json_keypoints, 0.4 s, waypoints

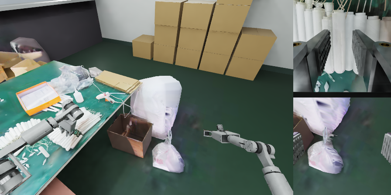R 610 -412 25, 74 4 -67, 3 -100 -2, 81. L 582 492 51, 18 43 -89, -33 -82 -46, 26. Base. Camera 57 1 755, 77 0 -63, 0 -100 0
{"right": {"points": [520.9, -416.7, 105.0, 608.8, -362.1, 26.2, 611.6, -462.6, 23.9]}, "left": {"points": [560.5, 440.2, 157.2, 574.2, 473.0, 40.3, 589.4, 510.5, 61.5]}, "base": [0.0, 0.0, 0.000]}

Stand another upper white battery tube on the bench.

{"right": {"points": [520.9, -416.7, 105.0, 608.8, -362.1, 26.2, 611.6, -462.7, 23.9]}, "left": {"points": [565.7, 446.0, 145.7, 579.4, 478.3, 28.6, 595.0, 515.9, 49.9]}, "base": [-0.1, 0.0, 0.000]}
